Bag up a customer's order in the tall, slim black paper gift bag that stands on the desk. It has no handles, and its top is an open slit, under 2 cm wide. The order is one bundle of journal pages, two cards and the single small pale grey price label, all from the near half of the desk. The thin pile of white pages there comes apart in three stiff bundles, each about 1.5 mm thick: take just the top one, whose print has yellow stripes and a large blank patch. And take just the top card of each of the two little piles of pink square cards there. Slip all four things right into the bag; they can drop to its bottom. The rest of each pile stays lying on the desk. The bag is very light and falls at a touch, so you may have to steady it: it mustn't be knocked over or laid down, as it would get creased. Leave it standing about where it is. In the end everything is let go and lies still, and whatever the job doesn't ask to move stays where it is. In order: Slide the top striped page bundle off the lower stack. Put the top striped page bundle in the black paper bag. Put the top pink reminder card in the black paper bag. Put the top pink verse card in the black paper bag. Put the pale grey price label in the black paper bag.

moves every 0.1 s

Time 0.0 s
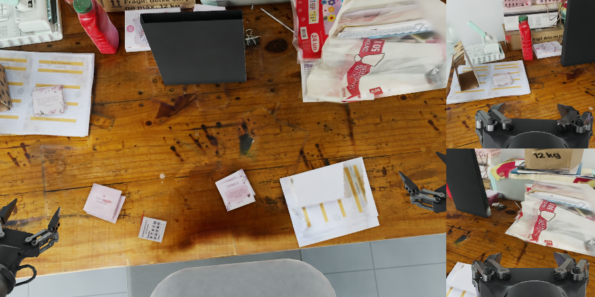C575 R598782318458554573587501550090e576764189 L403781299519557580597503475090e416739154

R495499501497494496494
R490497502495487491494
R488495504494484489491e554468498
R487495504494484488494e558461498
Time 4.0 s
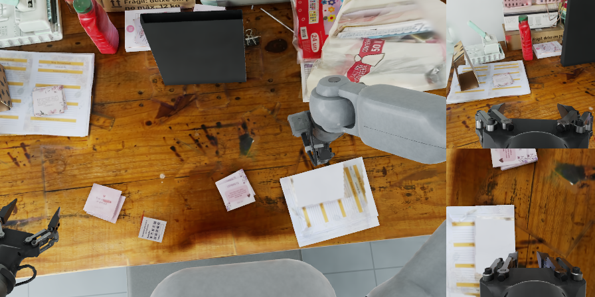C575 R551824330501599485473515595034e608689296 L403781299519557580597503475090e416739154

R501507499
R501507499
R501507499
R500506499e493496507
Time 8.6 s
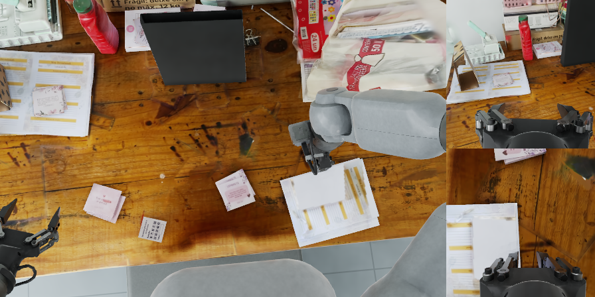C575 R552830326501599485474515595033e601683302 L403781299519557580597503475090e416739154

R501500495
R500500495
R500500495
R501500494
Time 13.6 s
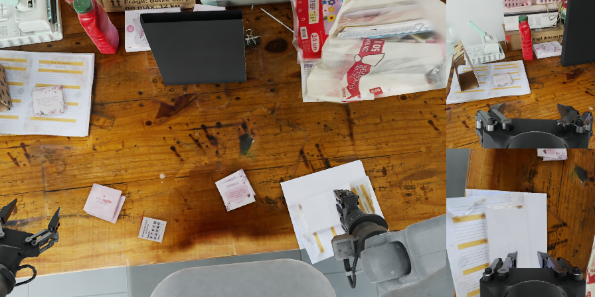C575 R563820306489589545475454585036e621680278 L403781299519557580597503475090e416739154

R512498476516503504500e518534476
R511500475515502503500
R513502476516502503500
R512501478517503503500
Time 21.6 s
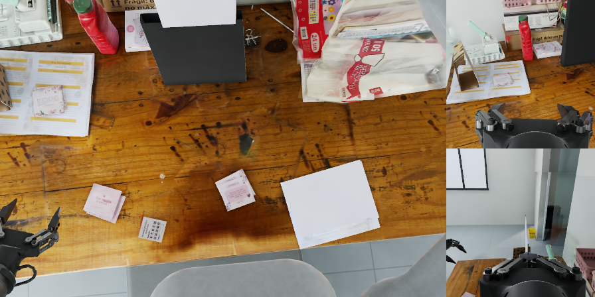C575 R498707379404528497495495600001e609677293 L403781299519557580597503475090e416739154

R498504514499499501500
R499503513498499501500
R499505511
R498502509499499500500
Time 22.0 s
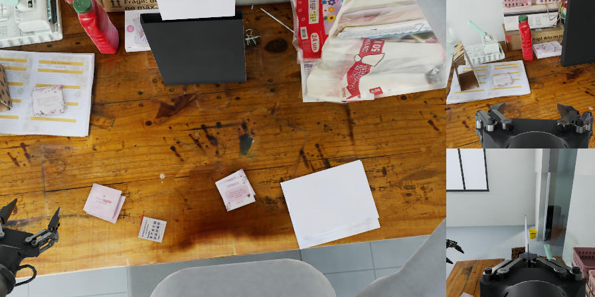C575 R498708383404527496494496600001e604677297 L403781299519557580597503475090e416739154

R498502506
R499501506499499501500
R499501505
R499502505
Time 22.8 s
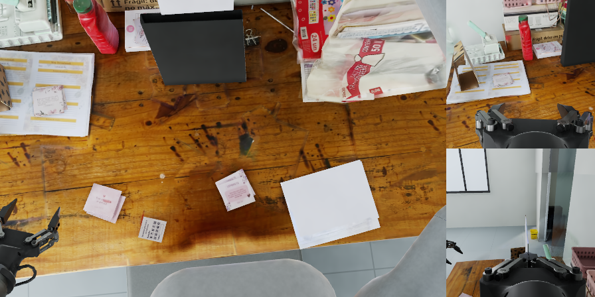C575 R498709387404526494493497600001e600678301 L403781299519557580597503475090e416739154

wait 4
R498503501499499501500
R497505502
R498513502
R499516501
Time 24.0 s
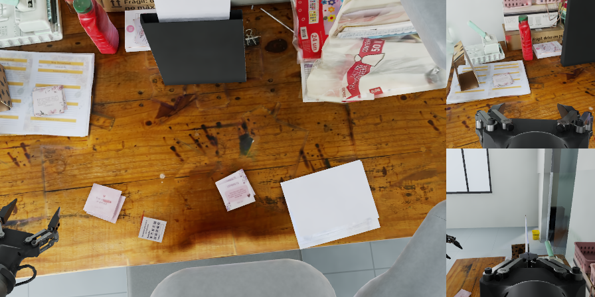C575 R496720388403525493492497600001e599683303 L403781299519557580597503475090e416739154

R501532500
R501532500
R501532500e495506505
R500533500e494505505
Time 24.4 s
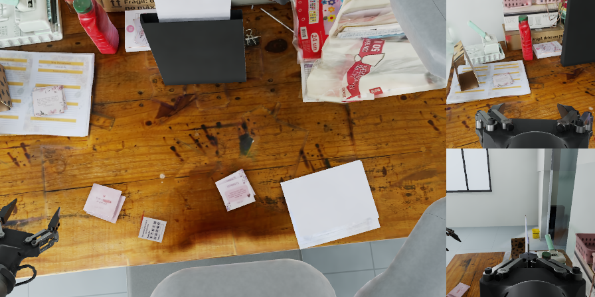C575 R497732388403525493492497600001e598687304 L403781299519557580597503475090e416739154

R500533500
R500529500
R501520500
R501517501
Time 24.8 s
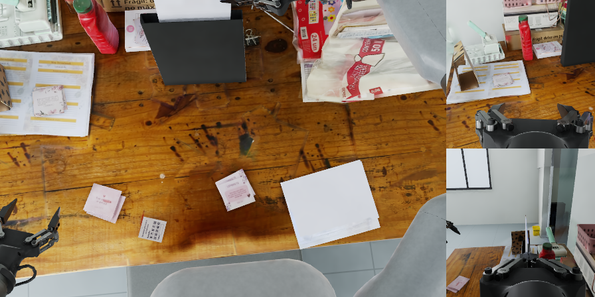C575 R497741387403525493492498600001e596690306 L403781299519557580597503475090e416739154

R501515501
R500515500
R500513500
R500511500
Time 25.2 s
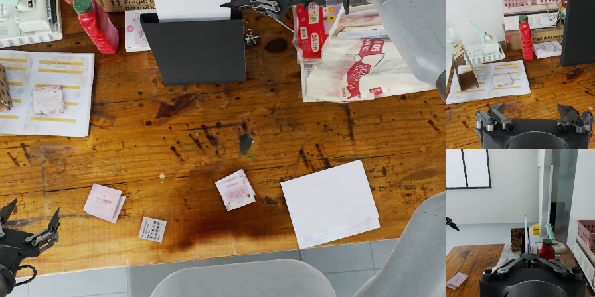C575 R497746388403525493492498600001e595692306 L403781299519557580597503475090e416739154

R500507500
R501506500
R501506501
R501507501
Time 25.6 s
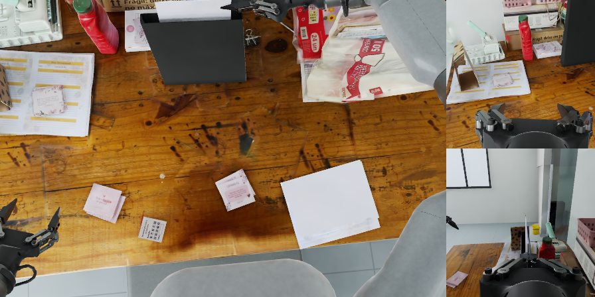C575 R497748388403525493492498600001e595693307 L403781299519557580597503475090e416739154

R500507500
R500507500
R500505500500500499524
R501503500500500499524
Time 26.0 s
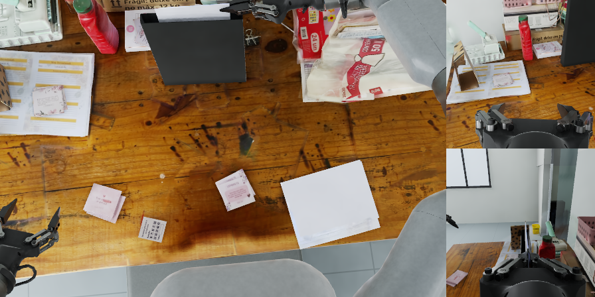C575 R496750388404525493492498600012e594694307 L403781299519557580597503475090e416739154

R501502500500500500519
R501501500500500500506
hold
hold
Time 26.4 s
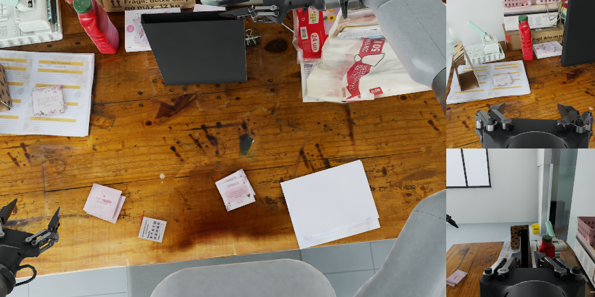C575 R497750388403525493492498600025e594694307 L403781299519557580597503475090e416739154

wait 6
R506497487500500498500
R513493474501500497500
R518488469501500498500
R513491481
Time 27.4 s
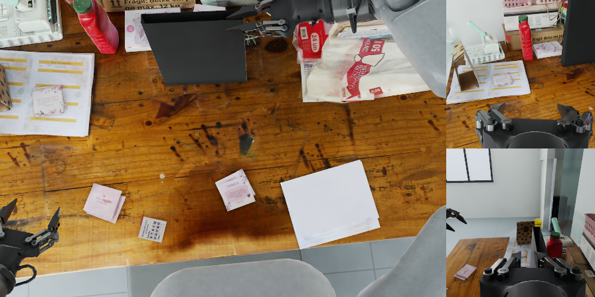C575 R501748378405529493492498600025e603688300 L403781299519557580597503475090e416739154

R511498480501500498500
R512505472501499496500
R513505470500499496500e518485480
R511512474501499492500e512482484
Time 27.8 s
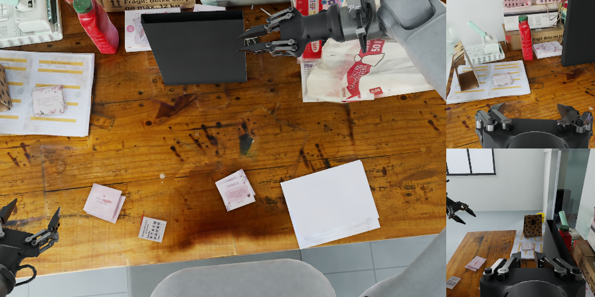C575 R506751368407536492490497599025e610684293 L403781299519557580597503475090e416739154

R509519475503497488500
R505516479503497490500
R504519481502498490500
R504525480502498489500
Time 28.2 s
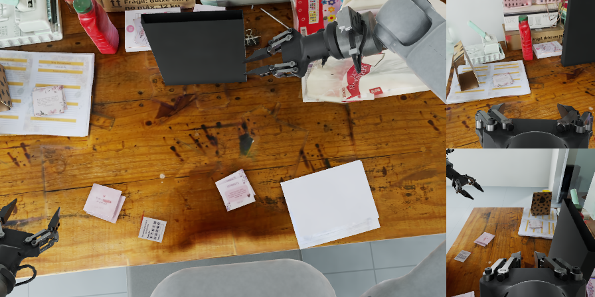C575 R508761359415551490486496599025e612679290 L403781299519557580597503475090e416739154

R503527478502498489500
R501515486501499494500
R500515486501498494500e497490500
R503524483503498490500e496487501
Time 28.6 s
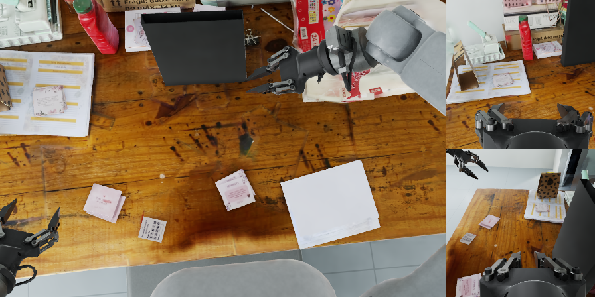C575 R510770353422562490483495598025e613677289 L403781299519557580597503475090e416739154

R502529477502497488500
R499515485501498494500
R498515485501497494500
R500523481502497490500
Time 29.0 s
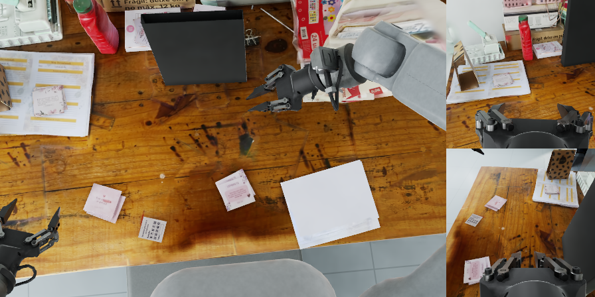C575 R511779347432572489480495598025e611673289 L403781299519557580597503475090e416739154

R498526476502497488500
R496525475502497488511
R495525474502496488511e483485512
R495524475502496489507e481485514
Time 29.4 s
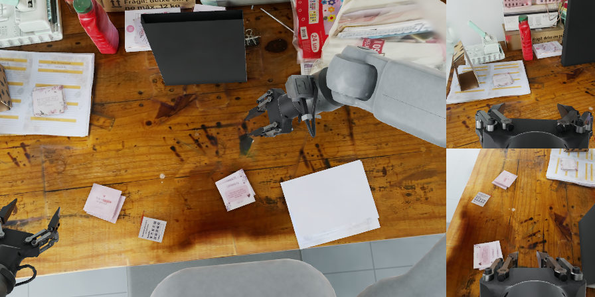C575 R510790338446583490476496597034e606669292 L403781299519557580597503475090e416739154

R495524475502496488514
R494525473502496487513
R493523474502496489509
R492523472501496489515
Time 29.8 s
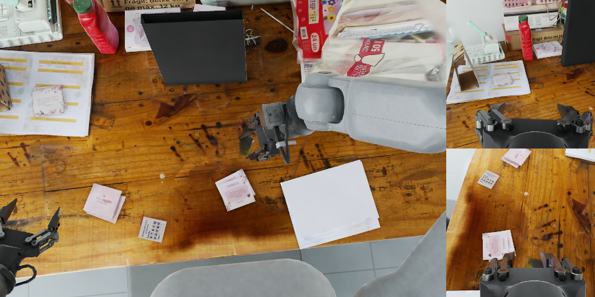C575 R509800329462592492472497596049e597666299 L403781299519557580597503475090e416739154

R492525471501496487513
R489522472501495489509
R488522472502495489515e455497524
R490524472502496487513e445496526
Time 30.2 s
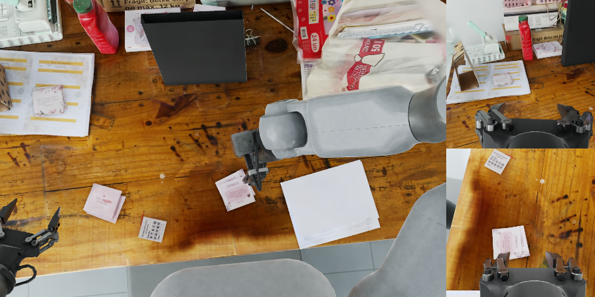C575 R507808321476597494469499595063e586666307 L403781299519557580597503475090e416739154

R492522472501495488508
R493523477501496490509
R493522482501497492508e449503515
R492520484500497494505e448500512
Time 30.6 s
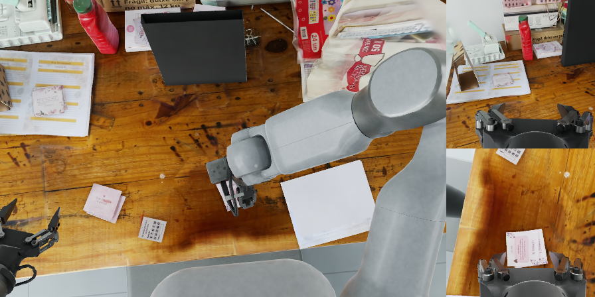C575 R505818311493600495466503594078e565668315 L403781299519557580597503475090e416739154

R497517491501496494500
R498515495501498496500
R499513497
R499510499e483502502
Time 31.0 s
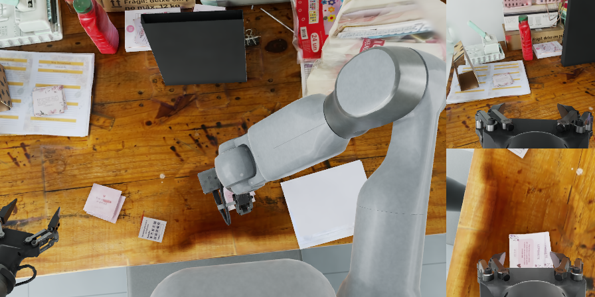C575 R504824310497600495464504593079e556670317 L403781299519557580597503475090e416739154

R499508500500500499500e483500501
R500506502
R499506501
R499506500
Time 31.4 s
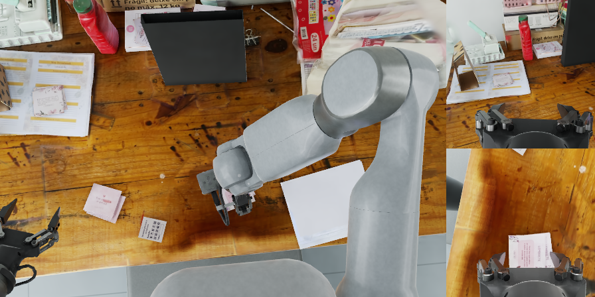C575 R504826310499600495464504593079e552671318 L403781299519557580597503475090e416739154

R499506500500500499500
R499506500
R499504500
hold
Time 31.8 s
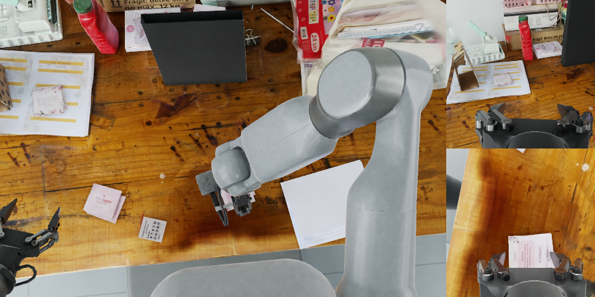C575 R504828310500600495464504593079e551672318 L403781299519557580597503475090e416739154

hold
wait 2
R499502500
R499504500
R499504499
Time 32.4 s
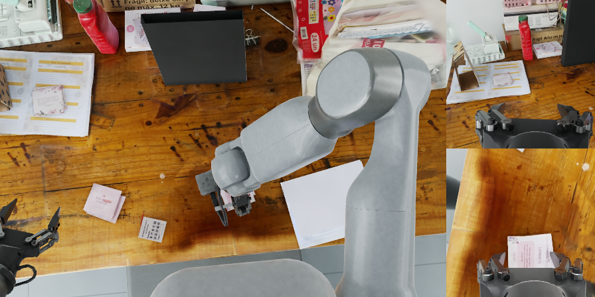C575 R504829310500600496464504593079e551673318 L403781299519557580597503475090e416739154

R499503499
R500502500
hold
R500501500500500500490
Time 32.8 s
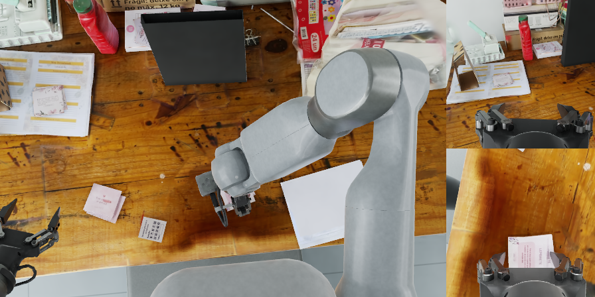C575 R504829310500600496464504593077e550673318 L403781299519557580597503475090e416739154

R500501500500500500490
R500501500500500500492
R501501498
R501501497
